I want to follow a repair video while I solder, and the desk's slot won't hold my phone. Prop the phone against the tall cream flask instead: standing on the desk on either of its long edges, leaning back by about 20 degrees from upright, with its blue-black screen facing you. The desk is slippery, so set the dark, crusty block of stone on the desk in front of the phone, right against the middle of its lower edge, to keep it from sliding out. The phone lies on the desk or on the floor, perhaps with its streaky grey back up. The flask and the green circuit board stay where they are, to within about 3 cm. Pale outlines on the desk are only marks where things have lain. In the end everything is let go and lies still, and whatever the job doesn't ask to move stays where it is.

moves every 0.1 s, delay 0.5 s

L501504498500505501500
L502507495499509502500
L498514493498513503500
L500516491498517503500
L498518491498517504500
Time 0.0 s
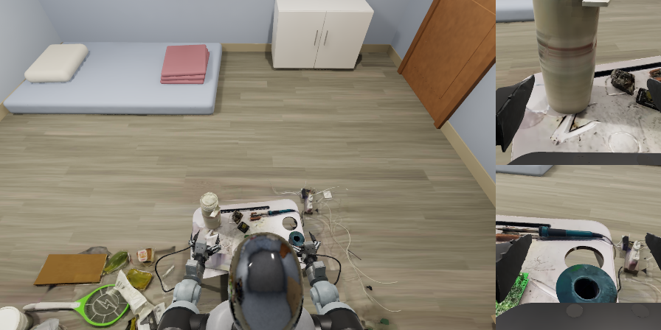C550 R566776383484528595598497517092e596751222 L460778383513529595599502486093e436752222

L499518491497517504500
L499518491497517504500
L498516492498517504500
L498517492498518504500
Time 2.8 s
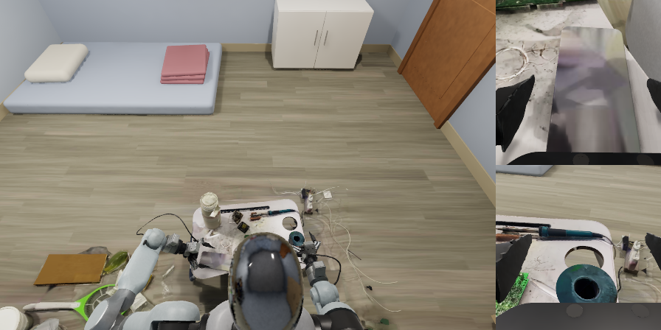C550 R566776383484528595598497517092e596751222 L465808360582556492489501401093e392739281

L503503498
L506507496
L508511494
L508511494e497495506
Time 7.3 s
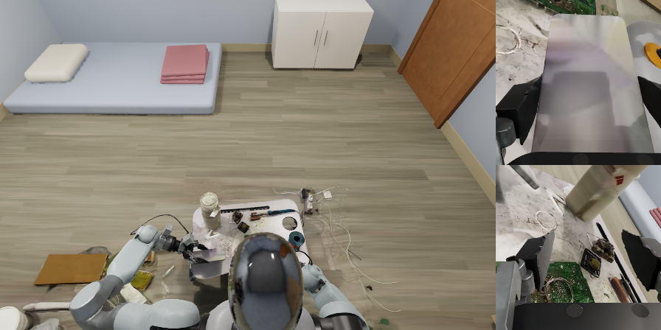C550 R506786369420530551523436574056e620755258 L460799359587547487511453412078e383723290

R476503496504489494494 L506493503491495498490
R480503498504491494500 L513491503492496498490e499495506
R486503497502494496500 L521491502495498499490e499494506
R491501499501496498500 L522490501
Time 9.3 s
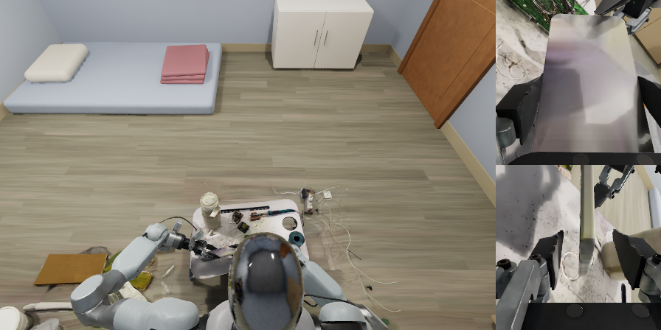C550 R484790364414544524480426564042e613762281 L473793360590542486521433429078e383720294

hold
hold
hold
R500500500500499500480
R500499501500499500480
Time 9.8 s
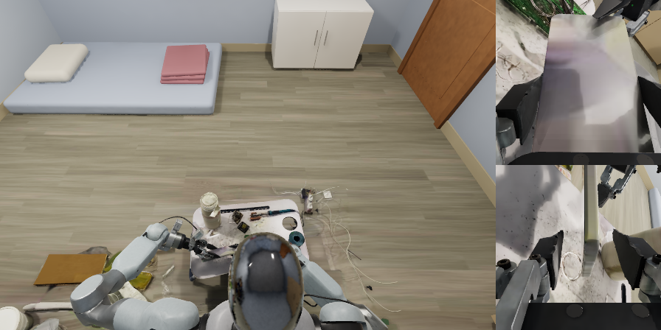C550 R484790364414544524480426564042e613762281 L474792360590542487521433429078e383719294

R499498501500500500462
R499499500500500500472
R499499499500500500484
R500499500500500501490
R500499500500500501490
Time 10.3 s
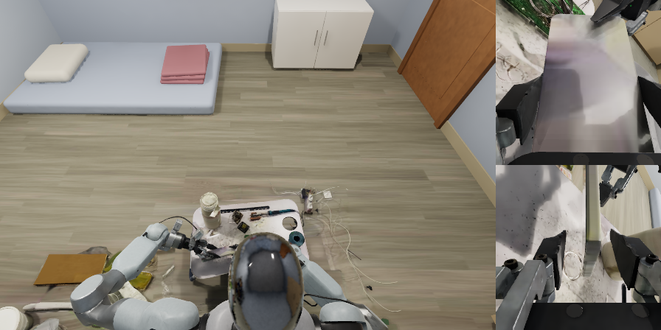C550 R484790364414544524480426564027e613762282 L474792360590541486520432429078e383719294

R499499499500499500490
R499499500 L500500500500500500515
L500500500500500500515
L500500500500500500513
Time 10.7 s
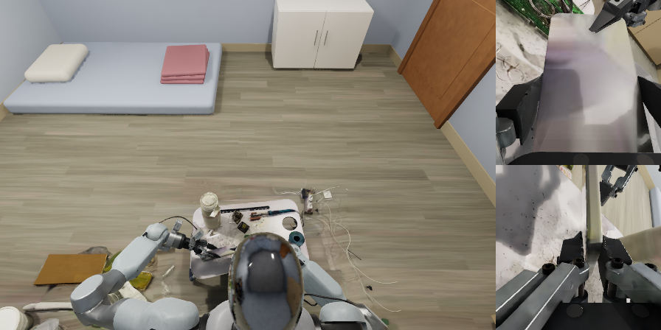C550 R484790364414545524480426565011e613762282 L474792360590541487520432429078e383719294

L500501501500500500506
hold
hold
hold
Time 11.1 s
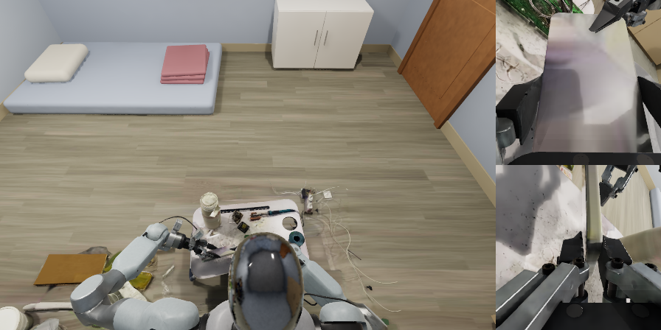C550 R484790364414545523479426564011e613762282 L474792360590541486520432429086e383720294

hold
R500500501499501500490 L489493504
R499500503497501500490 L479486509
R497500506494502499490 L470484512501498501500
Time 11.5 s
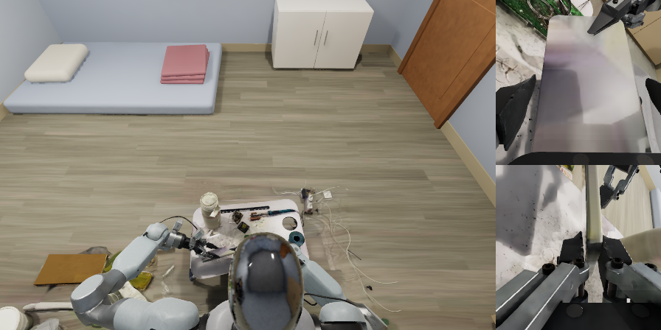C550 R484790364414545523479426564011e613762282 L474792360590541486520432429091e383719294

R497500510492502499490 L467485512502497501500
R496499511492502500490 L467485509502497501500
R497500514490503499490 L466486508503496501500e492479492
R496501514488503498490 L464488506503495502500e491478489
R495499515488503499490 L463492503503494502500
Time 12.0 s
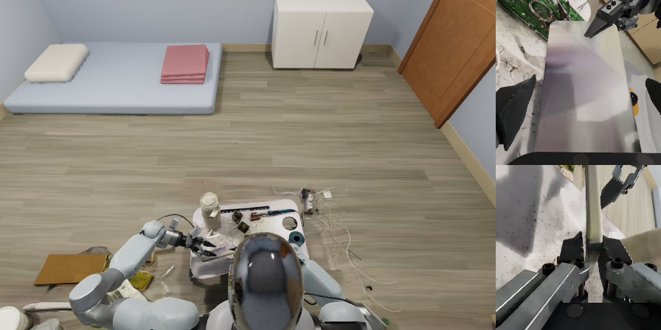C550 R483790365414546522480430568011e611762284 L468787363590541487520433429091e382717294

R494500517486504499490 L467493503503494502500
R493501519483504498490 L467495502502495502500
R492500521482504498490 L472494502503495501500
R492499522482504498490 L475496501502495501500
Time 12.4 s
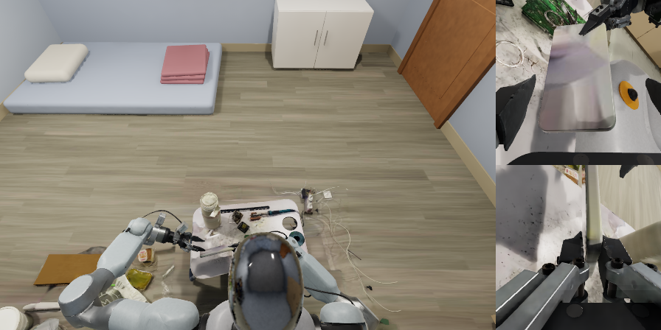C550 R481790369416551517481441579011e606764290 L454781365590543493525436427091e379710290

R492501522482504498490 L481497500501497501500
R492501522482505498490 L485497501501498501500
R493502521482505498490 L488498501501498501500
R493502520482504498490e490483538 L489498500
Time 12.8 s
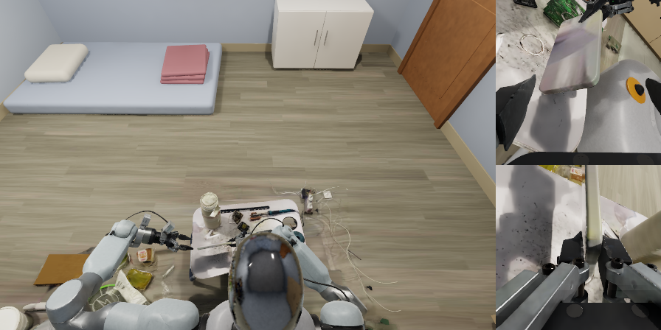C550 R477790375418556509483462591011e598765301 L441778366589545502532440427091e377704286

R494504520481504497490e493479539 L494499499
R497508521482504496490 L497500500
R496512518481504497490
R495514515482504498490
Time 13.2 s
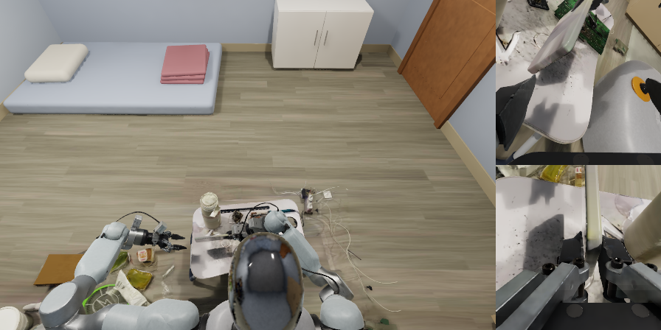C550 R473790383420560497488490599011e588762316 L435777367589546506535442427091e376701283

R498511511488503498490e499483522
R500510507492502499490e506484518
R505513506494501498490
R504514504494502498490
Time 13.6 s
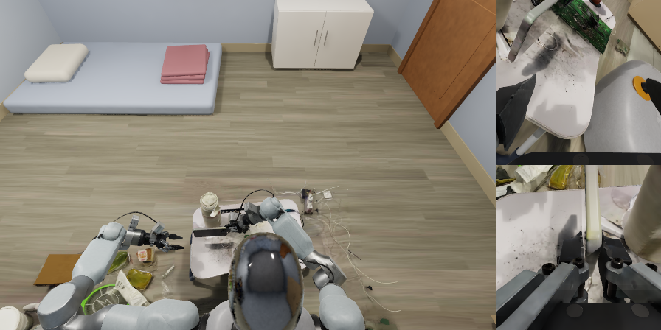C550 R470793390422561485494516599011e583755328 L433777367588546506536442427091e376701283

R501509502494501499490
R499506501495501500490e503488511
R500507503495501500490e505487512
R505511503496501497490
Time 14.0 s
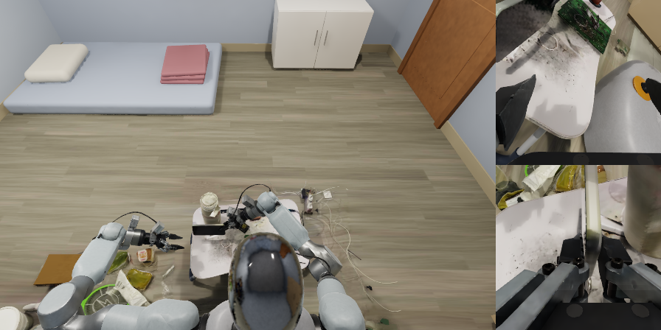C550 R470796393422560481496526596011e581751334 L433777367588546506536442427091e376701283

R503508503496501498490
R499502500
Re502496504 Le499495500
Re504496503 Le499495500
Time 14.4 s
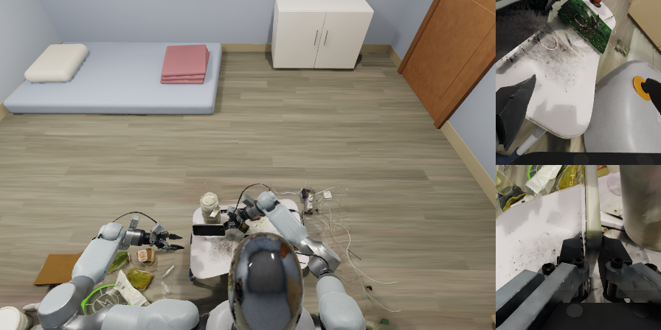C550 R469800394422559478498533594011e580748337 L433777367588546506536442427091e376701283

R503501500
R502501500
hold
hold
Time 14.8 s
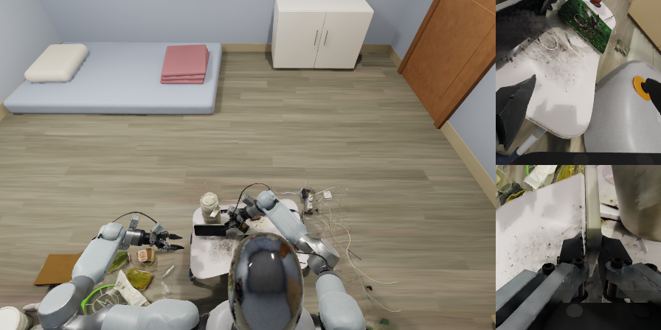C550 R469801394423559476499536593011e579746339 L434777366589546506535442427091e376701283

hold
R501503502
R501505503
R501505504
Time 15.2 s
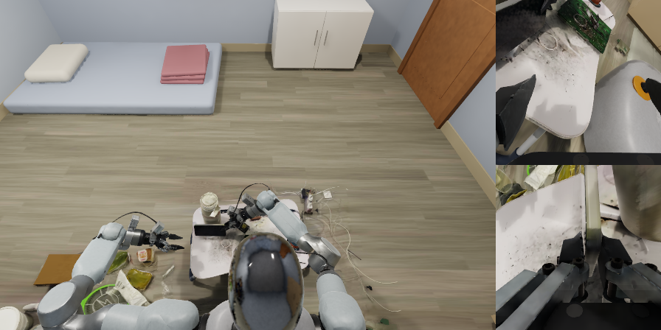C550 R469801394423559477499536593011e580746339 L433777366588546506535442427091e376700283

R500504503e502492507
R500505504e502491508
R502507504
R502506504
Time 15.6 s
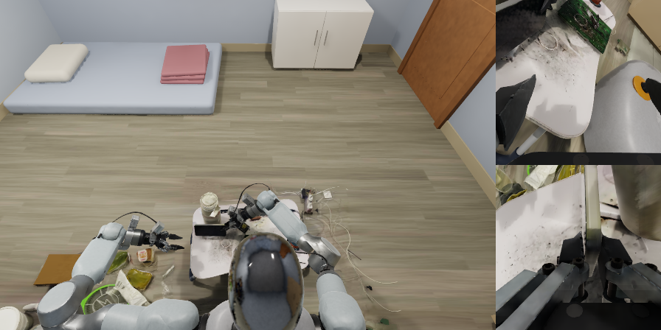C550 R470802395423559476499536593011e580745340 L433777367588546506536442427091e376700283

R499504502
R499503501
R500503500e503494504
R500504500e504493505
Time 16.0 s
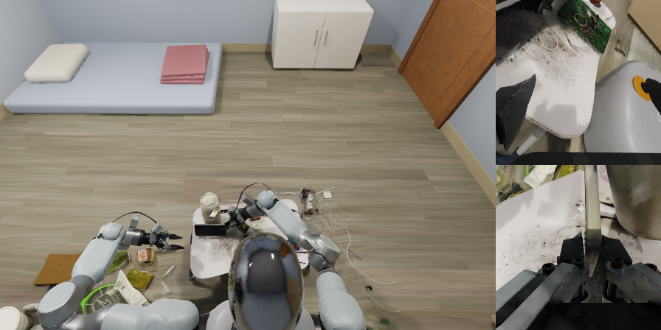C550 R470804396423559476499536593011e579743341 L433777367588546506536442427091e376700283

R502506501
R502505501
R502507501
R500500500500500500490
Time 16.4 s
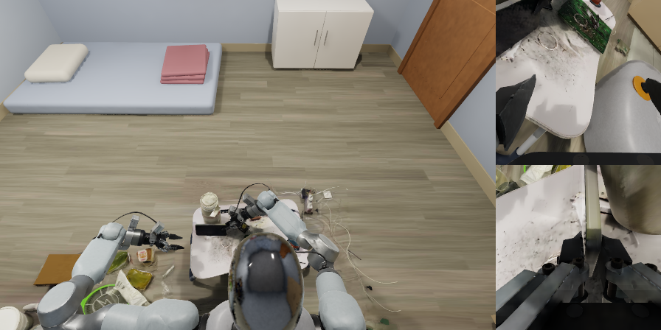C550 R469805396422558476499537593011e579743342 L433777367588546506536442427091e376700283

hold
hold
hold
hold
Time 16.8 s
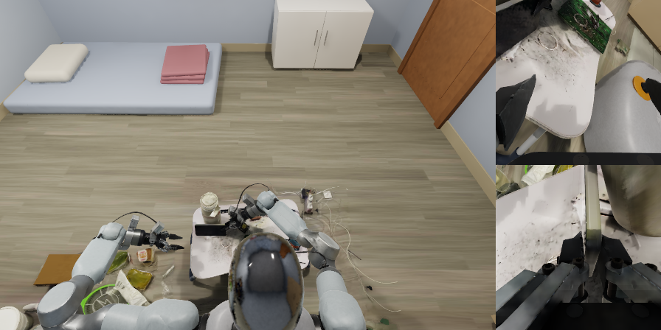C550 R469805397422558476498536593011e579741343 L433777367588546506536442427091e376700283

R500501500500500500517
R500501500500500500517
R500501500500500500515
R500501500500500500506
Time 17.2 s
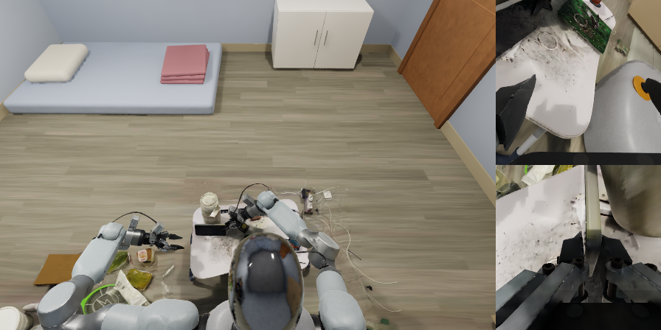C550 R469805397422558476498536593011e579741343 L433777367588546506536442427091e376700283

hold
hold
hold
hold
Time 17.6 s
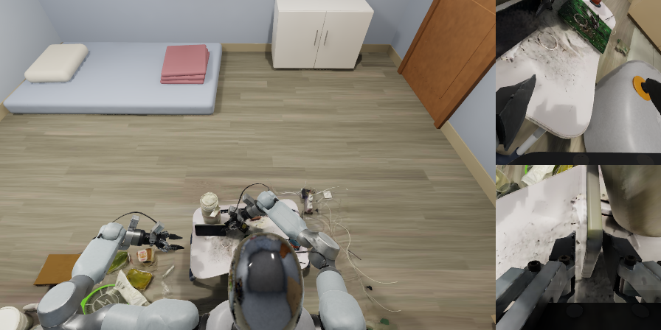C550 R469805397422558476498536593026e579741343 L433777367588546506536442427091e376700283

R511492503
R522484506
R535476512502504499505
R539472514503507498505
R531481510506511497515
R521491506507515497512
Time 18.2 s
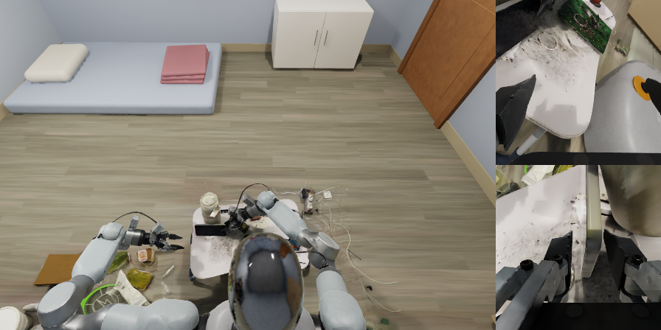C550 R472804397422558476498537593026e584741342 L433777367588546506536442427091e376700283

R514496500507515496519e534509472
R514496502507516495513e529506475
R512499505506515493518
R509503505504514492512
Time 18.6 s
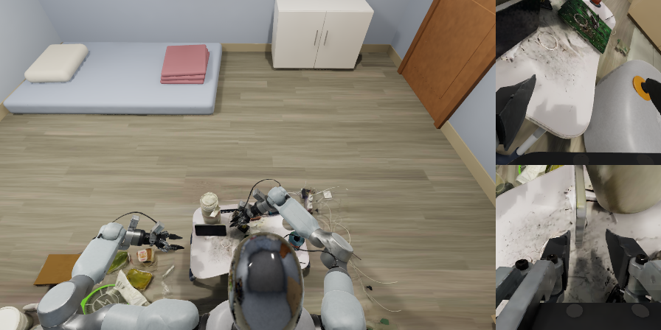C550 R485797404423562487510532594033e594740339 L433777367588546506536442427091e376700283

R506506509504514490516
R507509513504513487511
R503512511502511487514e496462531
R501511511501509488509e489468529
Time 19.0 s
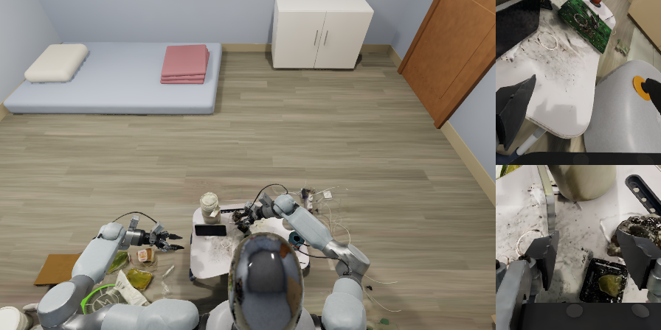C550 R492797407428568512536522591054e606740333 L433777367588546506536442427091e376700283

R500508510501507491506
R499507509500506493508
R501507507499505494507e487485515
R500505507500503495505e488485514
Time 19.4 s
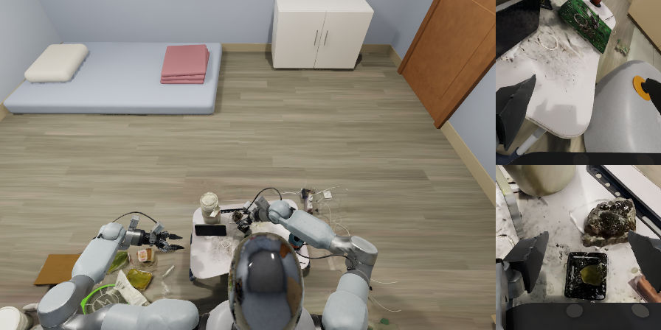C550 R494801412443577529557512582071e610730338 L433777367588546506536442427091e376700283

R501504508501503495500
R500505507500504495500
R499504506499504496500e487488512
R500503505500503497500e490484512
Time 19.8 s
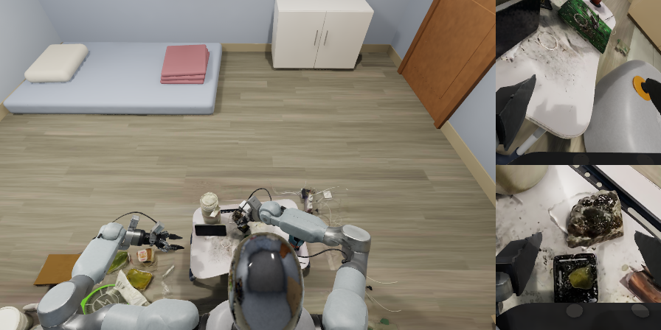C550 R493805415454583533565506576081e605723346 L433777367588546506536442427091e376700283

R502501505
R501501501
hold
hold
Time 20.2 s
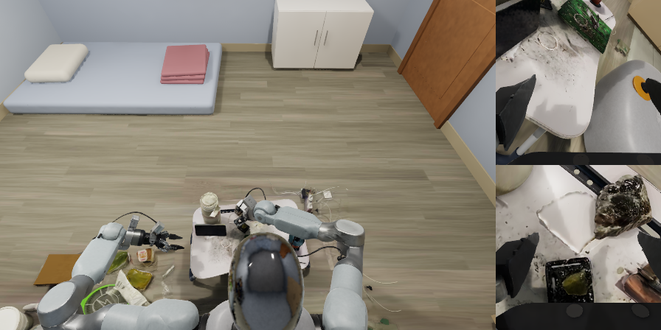C550 R493807417461585535569502572082e601720349 L433777367588546506536442427091e376700283

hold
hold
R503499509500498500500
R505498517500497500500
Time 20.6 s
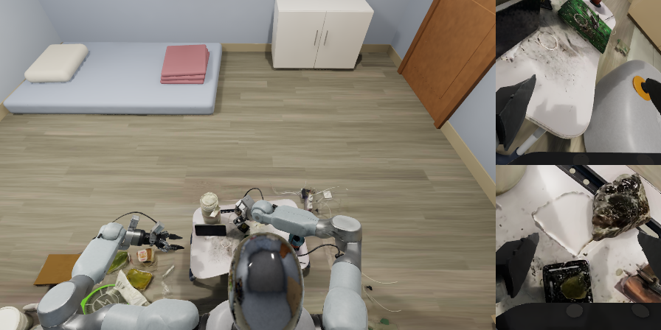C550 R493807418463586536570500572082e598716352 L433777367588546506536442427091e376700283

R509498523500497499500e493477511
R509499522500497499500e491474512
R507504521501497499500
R504510518
R502510509e488489507
R499510505e487488507
R499510505
